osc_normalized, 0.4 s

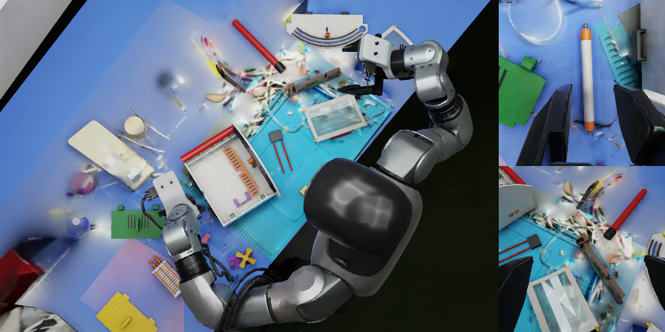R 175 -275 196, 72 35 -60, 41 -91 -4, 82. L 328 131 49, 33 -22 -92, -51 -86 2, 31. Camera 130 154 1206, 10 -15 -98, -84 -55 0

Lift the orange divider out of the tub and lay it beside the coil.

[0.000, 0.000, 0.000, 0.000, 0.000, 0.000, -1.00, -0.055, -0.111, 0.156, -0.014, 0.014, -0.444, 0.40]
